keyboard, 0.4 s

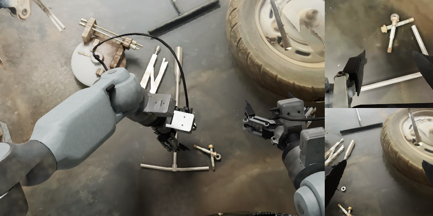R 227 962 306, -16 58 80, 98 3 18, 92. L 73 1177 265, 55 82 -14, -26 0 -97, 61. Camera 1234, 0 96 28, 100 0 0

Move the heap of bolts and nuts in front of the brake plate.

L> d7 f4 s8 e2
